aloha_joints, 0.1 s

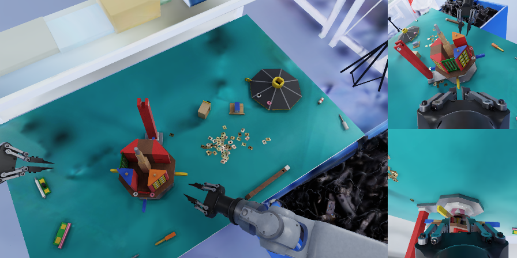R joints -46 34 -28 126 -147 27 -8, 370 3 94, 51 65 -56, -84 51 -17, 31. L joints -65 -10 109 -82 -46 -31 72, 436 347 245, 9 -71 -70, -92 20 -32, 10. Camera 167 11 906, 45 -5 -89, -12 -99 0
[-1.128, -0.176, 1.899, -1.424, -0.801, -0.547, 1.259, 0.11, -0.802, 0.599, -0.496, 2.203, -2.569, 0.474, -0.141, 0.35]

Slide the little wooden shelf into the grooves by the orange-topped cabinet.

[-1.128, -0.176, 1.899, -1.424, -0.801, -0.547, 1.259, 0.10, -0.804, 0.732, -0.388, 2.085, -2.539, 0.480, -0.269, 0.36]
